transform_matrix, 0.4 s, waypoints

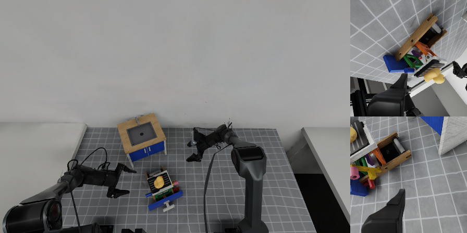R 386 -97 92, -12 70 -71, 97 -8 -24, 98. L 207 174 152, 15 -74 -66, 80 -31 52, 84. Camera -78 -27 965, 63 1 -78, 1 -100 0
right matrix: 0.223 0.968 -0.116 0.386 0.712 -0.080 0.697 -0.097 0.666 -0.238 -0.707 0.092; gripper: 0.098
left matrix: 0.586 0.797 0.146 0.207 0.601 -0.308 -0.737 0.174 -0.543 0.520 -0.660 0.152; gripper: 0.084

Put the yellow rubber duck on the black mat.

right matrix: 0.221 0.968 -0.117 0.386 0.713 -0.079 0.697 -0.097 0.666 -0.237 -0.708 0.092; gripper: 0.099
left matrix: 0.587 0.796 0.150 0.208 0.600 -0.302 -0.741 0.173 -0.544 0.525 -0.654 0.154
